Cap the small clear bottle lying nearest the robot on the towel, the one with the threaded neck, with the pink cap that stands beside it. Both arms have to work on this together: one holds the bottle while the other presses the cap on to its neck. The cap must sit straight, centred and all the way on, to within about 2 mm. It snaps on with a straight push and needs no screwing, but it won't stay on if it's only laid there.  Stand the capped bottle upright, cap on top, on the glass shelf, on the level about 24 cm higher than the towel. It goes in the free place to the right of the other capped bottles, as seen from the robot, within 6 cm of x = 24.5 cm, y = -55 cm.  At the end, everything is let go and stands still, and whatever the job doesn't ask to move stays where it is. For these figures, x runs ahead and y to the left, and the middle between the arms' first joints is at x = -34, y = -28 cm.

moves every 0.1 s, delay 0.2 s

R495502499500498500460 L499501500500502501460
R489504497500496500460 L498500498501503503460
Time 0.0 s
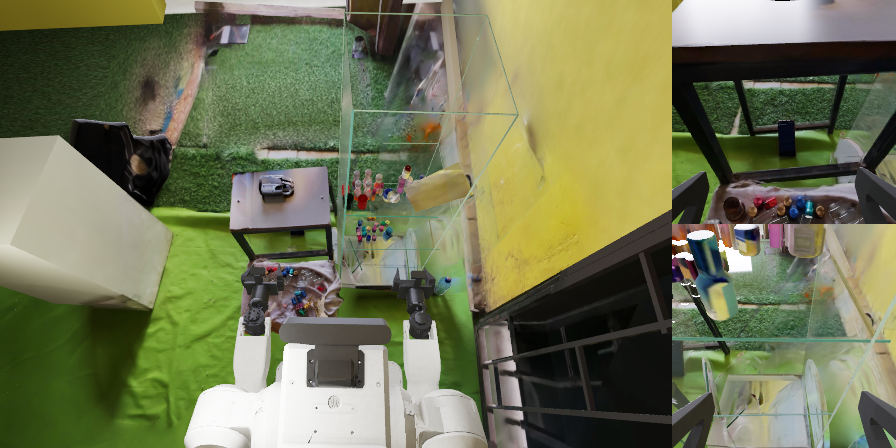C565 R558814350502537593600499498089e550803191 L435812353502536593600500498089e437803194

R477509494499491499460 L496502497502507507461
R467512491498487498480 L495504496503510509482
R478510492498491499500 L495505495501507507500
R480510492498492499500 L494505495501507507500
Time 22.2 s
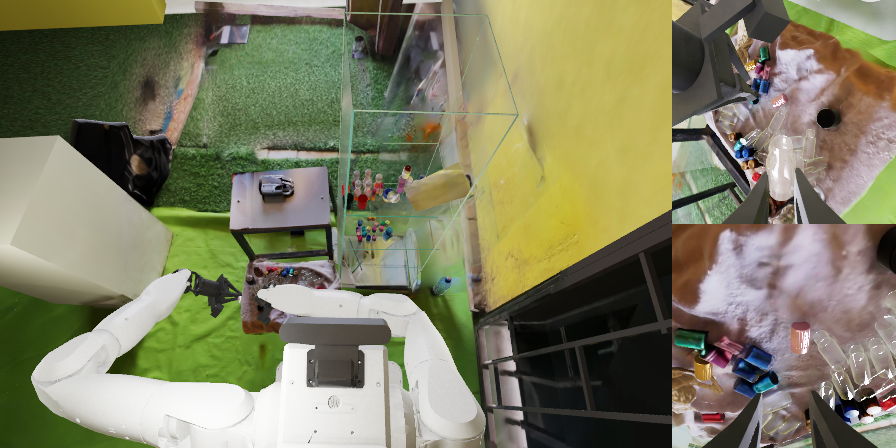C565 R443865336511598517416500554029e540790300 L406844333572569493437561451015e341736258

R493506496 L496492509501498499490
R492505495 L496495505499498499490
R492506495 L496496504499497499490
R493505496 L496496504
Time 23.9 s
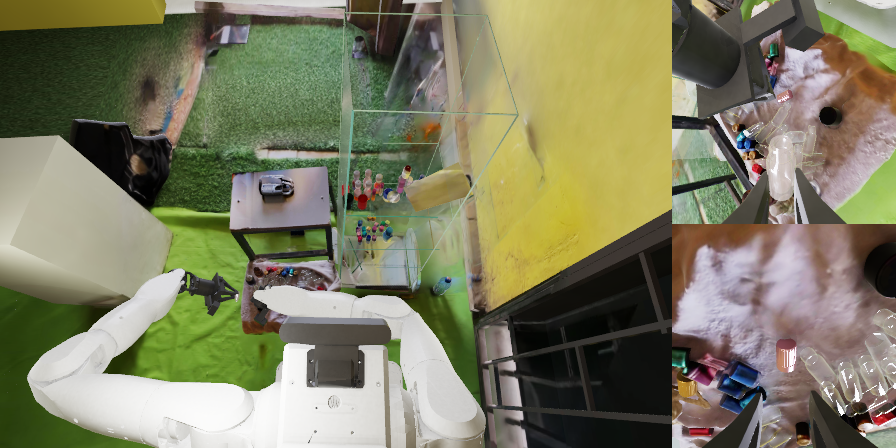C565 R440868336511598517416500554029e536791299 L404841335575566496442561446015e340735258

hold
R499502499
R499505498
R498512494
R497517492500499500500
R498513493
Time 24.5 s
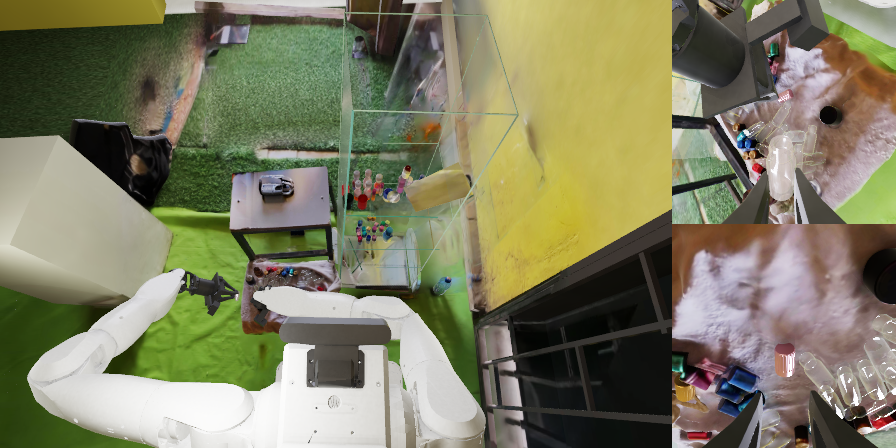C565 R440870336511598518415500553029e535791298 L404841335575566496442561446015e340735258

R498511495
R499510499e496506490
R499509499e496506489
R500510496
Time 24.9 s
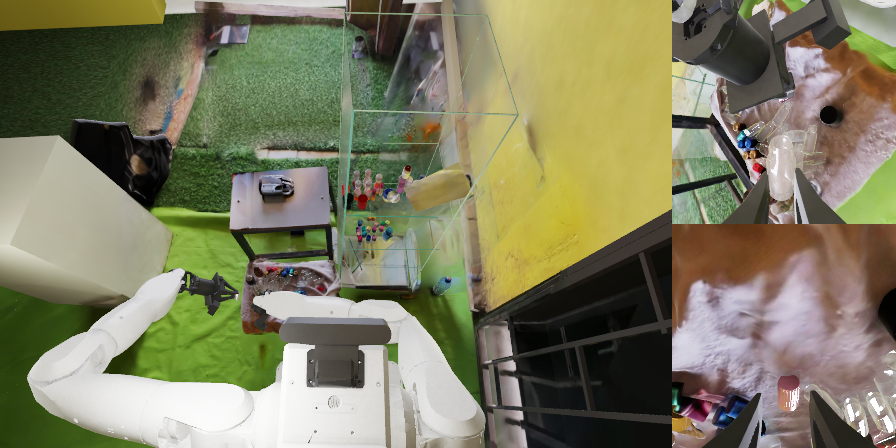C565 R439875333511598518415500552029e534793296 L404841335575566496442561446015e340735258

R500509498
R501507501
R501505502
R502505503
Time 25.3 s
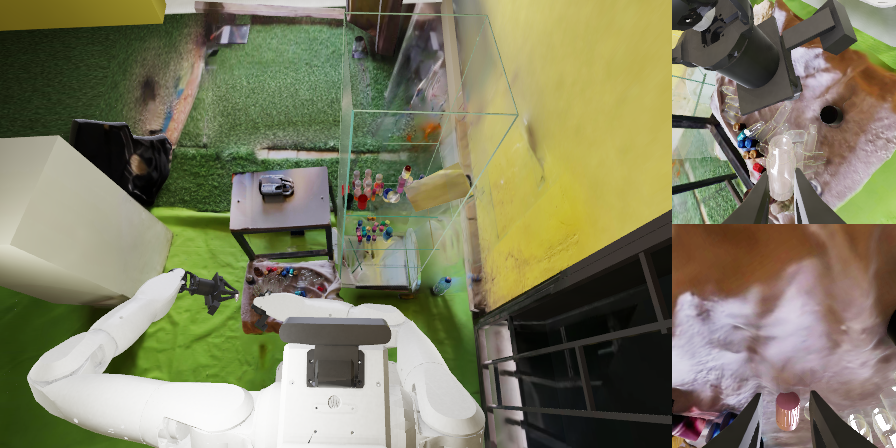C565 R439878333511598518415500552029e532795293 L404841335575566496442561446015e340735258

R501505502
R501504501
hold
hold
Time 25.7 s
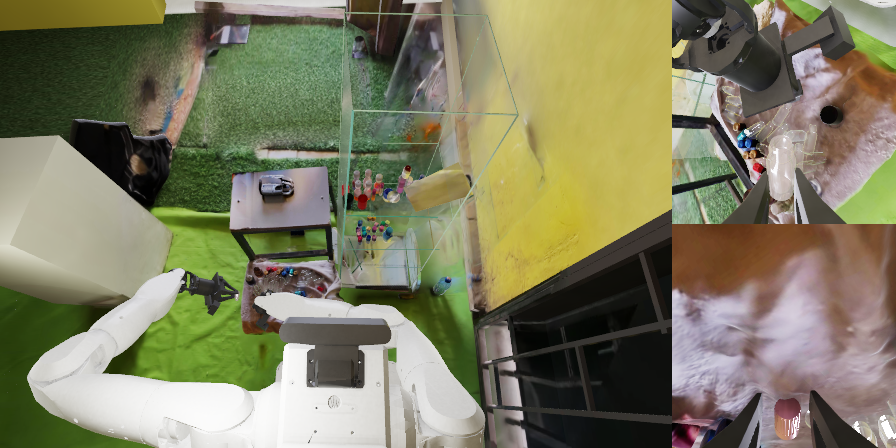C565 R439880334511598518415500552029e532795292 L404841335575566496442561446015e340735258

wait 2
R501500501
R501500502
R502501504
R503501506
R504501506
R504501506
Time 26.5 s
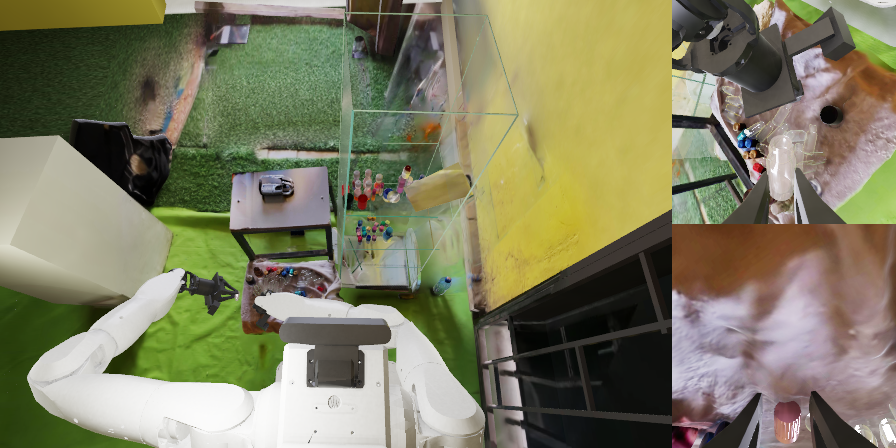C565 R439881334511598518414500552029e531795292 L404841335575566496442561446015e340735258

R502501505501500500471
R501500504501500500471
R499500504501500502484
R499501505501500502487
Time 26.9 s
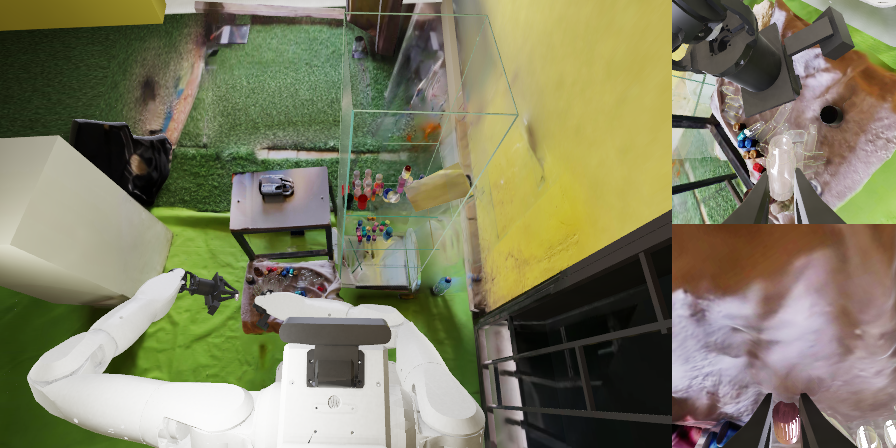C565 R440881334512598517415502552015e531795292 L404841335575566496442561446015e340735258

R499501504501500501487
R501500503501500500487
R501501504
R501501504
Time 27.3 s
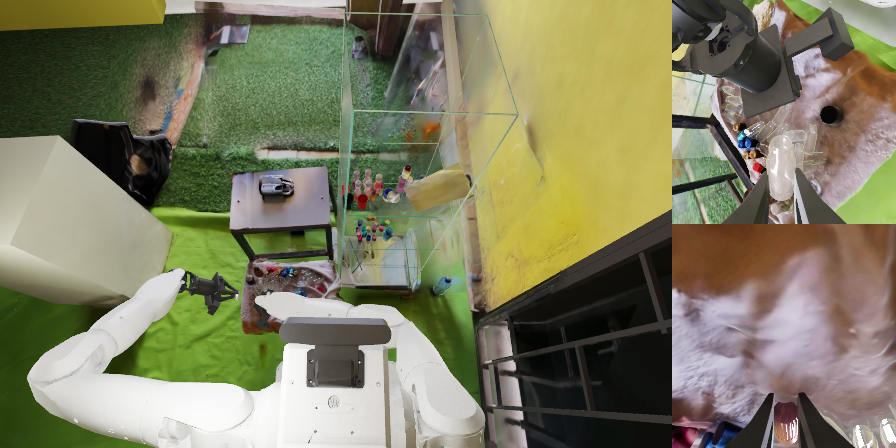C565 R439881334511598518414500552014e531795292 L404841335575566496442561446015e340735258

R500500503
R501501503
R501501504
R501500504
R501500503
R501501503
R500500503
R500500504
R501500504
R501501503
R501501503
R500500503
R500500502
R499500500
R497500495
R496500492
R496500490
R496501488
R496501488
R496501489
R498501491498500500514e499504493
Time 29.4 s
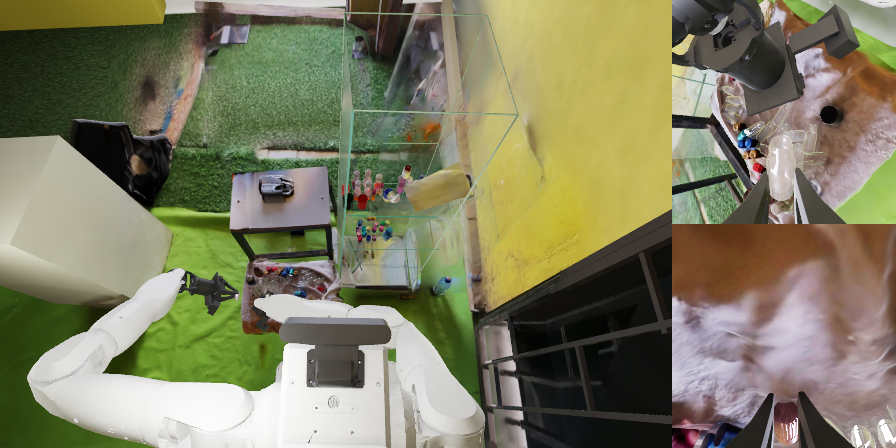C565 R439881333511597520414499552014e531795292 L404841335575566496442561446015e340735258

R499501493498500500513e500504493
R500502494499500500511
R501501496
R502501496
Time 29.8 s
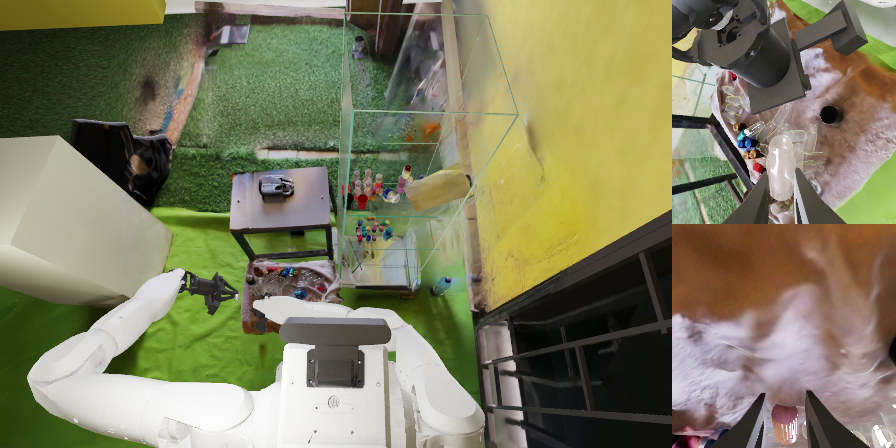C565 R437881332510598519415499552024e531796290 L404841335575566496442561446015e340735258

R502501496
R502501498
R503501500
R504501502
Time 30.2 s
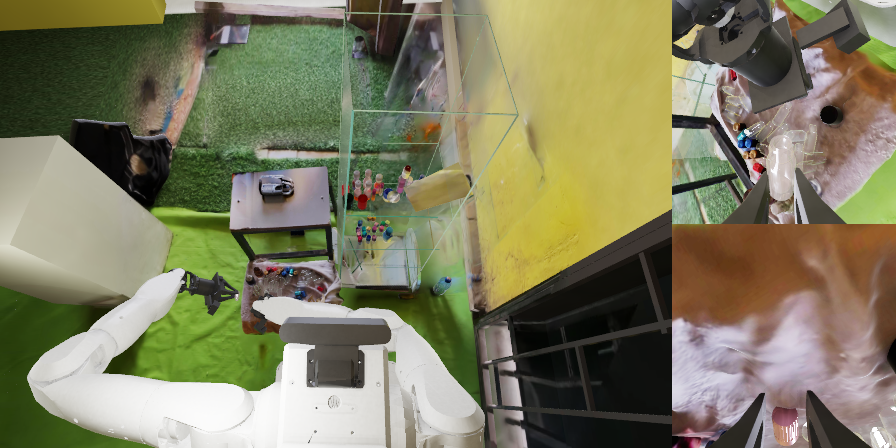C565 R437881331510598519414499552025e531796290 L404841335575566496442561446015e340735258

R505500505
R504500504
R505500504
R506501504
R505501504499501499475
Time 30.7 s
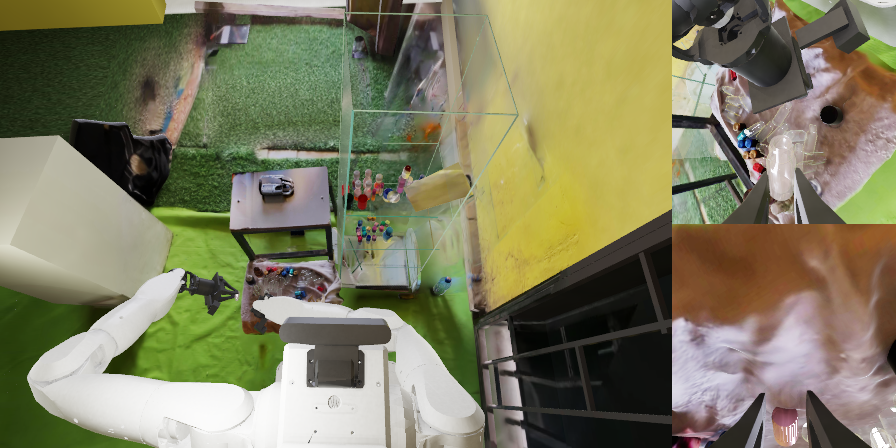C565 R437881331510598519414499551025e531796290 L404841335575566496442561446015e340735258

R505501503500501499475
R502501505501500501488
R500500505
R501499504
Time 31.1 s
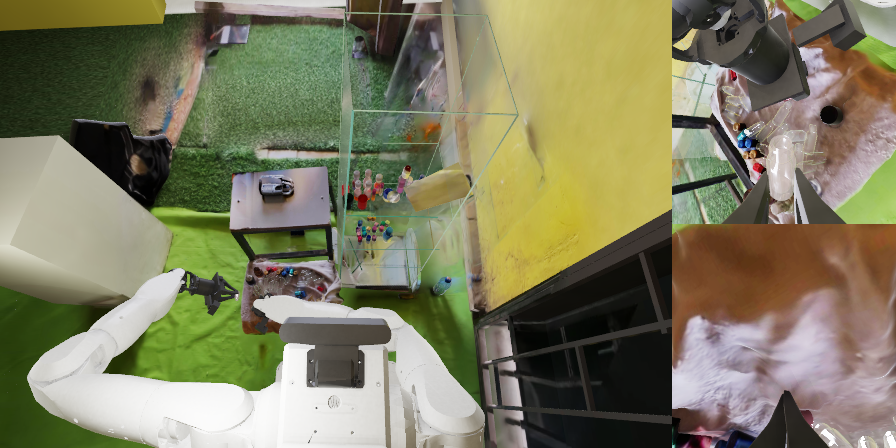C565 R439881331512598516415502552000e531796290 L404841335575566496442561446015e340735258

R502500503
R503500502
R502500502
R502500502
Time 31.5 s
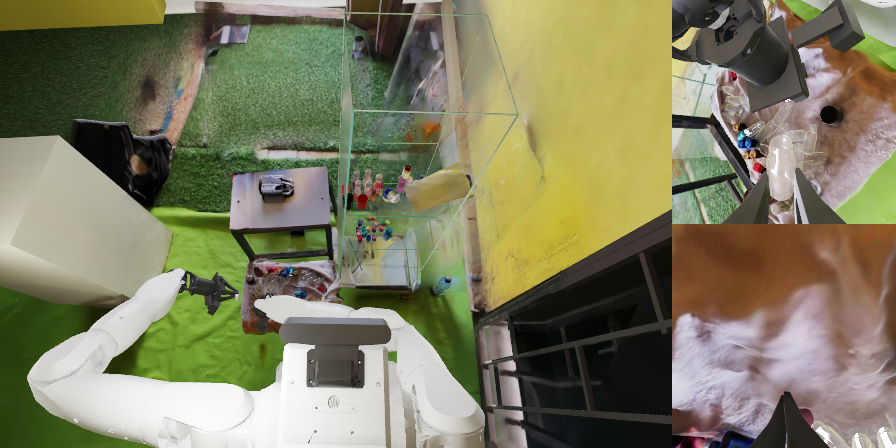C565 R438881331510598518414499552000e532796290 L404841335575566496442561446015e340735258

R502500502
R502500502
R502500502
R502500502
R502500501
R502500501
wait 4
R501495500
R500491500
R496483500500500500536
R492477500500500500536
R490479501500500501528
R491484502500500501508
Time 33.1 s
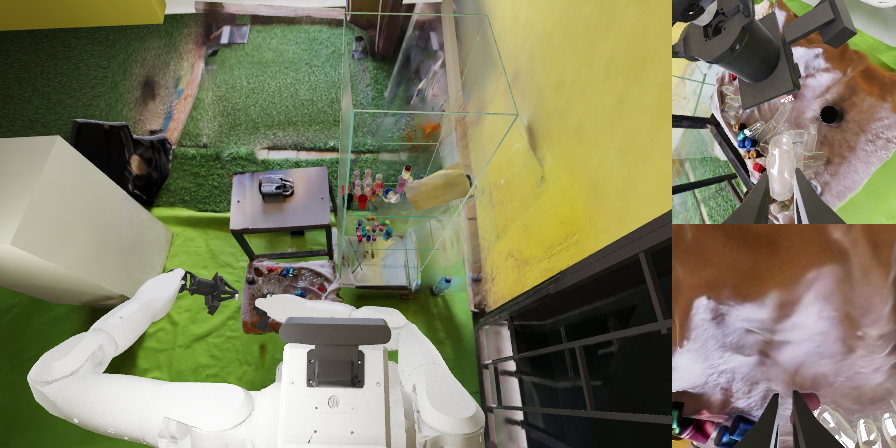C565 R440877332511598517414501552018e533796291 L404841335575566496442561446015e340735258

R494492499
R495496498
R496498497
R496498497
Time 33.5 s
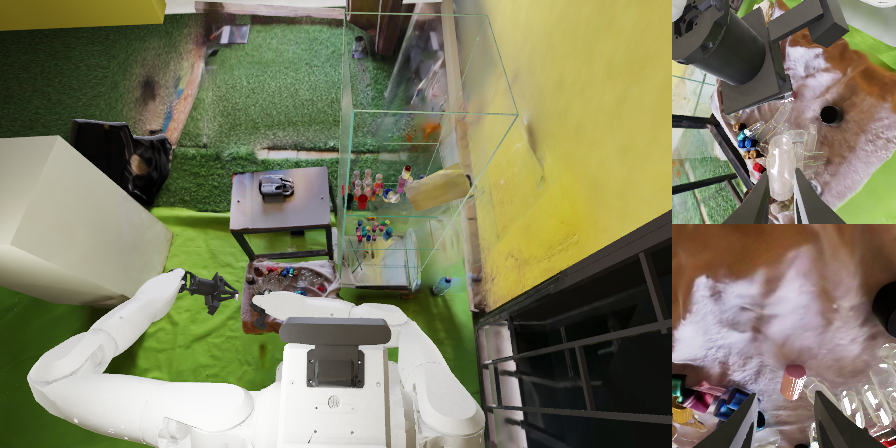C565 R439873333511598517414501552035e533795293 L404841335575566496442561446015e340735258

R497498497
R497498498
R497499498
R498499498
R498499498
R498499498
R498499498
R498499498
R498499499
R498500499
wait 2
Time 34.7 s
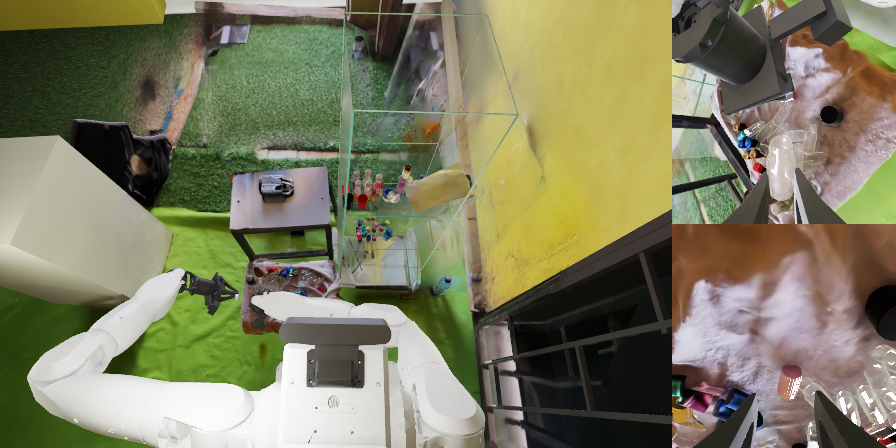C565 R438872333511598517414500552035e533795293 L404841335575566496442561446015e340735258

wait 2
R500500500500497500505
R501500500500495500505
R502500503499489500500
R501499504498484500500
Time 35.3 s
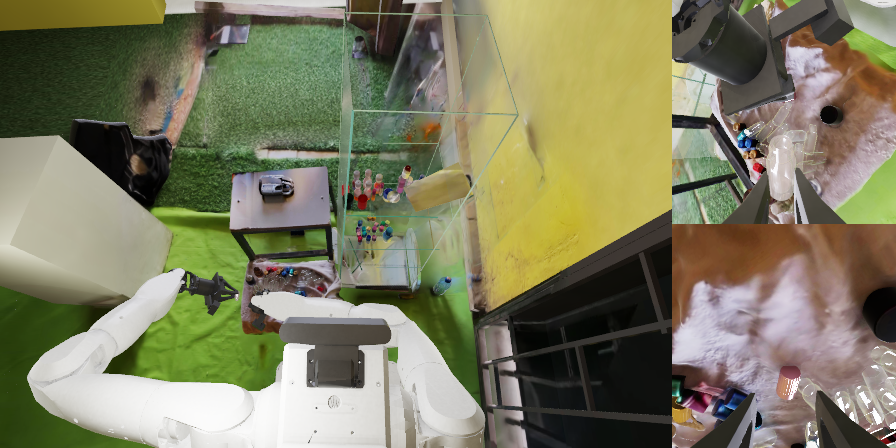C565 R437872333511598518414500550037e533794293 L404841335575566496442561446015e340735258

R504499506497482499500
R504499507497482499500
R503499507498481499500
R503499506498481500500
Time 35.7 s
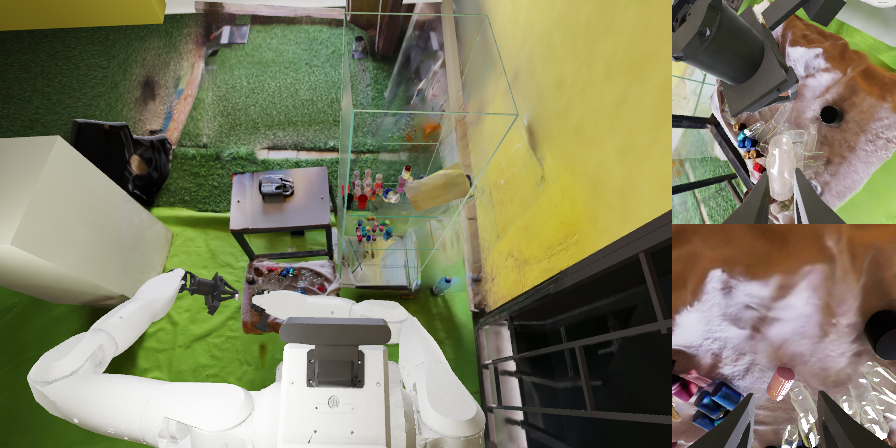C565 R437872333507598516405502530039e534793296 L404841335575566496442561446015e340735258

R503499505497481500500e507498505
R504499506497482499500e506499503
R503500504497482499500
R503500503497481499500
